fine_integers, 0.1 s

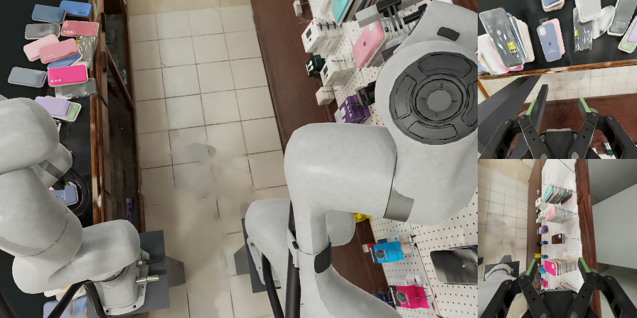R 179 -388 961, 48 -50 -72, 3 -81 58, 91. L 319 410 284, -1 -2 -100, 100 -6 -1, 90. Camera -83 -30 1423, 31 -12 -94, -15 -99 8
17934,-38840,96141,24586,2323,6165,9080,31896,40970,28372,22869,21479,-318,9001

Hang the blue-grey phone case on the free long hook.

17927,-38850,96145,24586,2324,6149,9080,31108,48518,21682,21126,23232,-98,9030
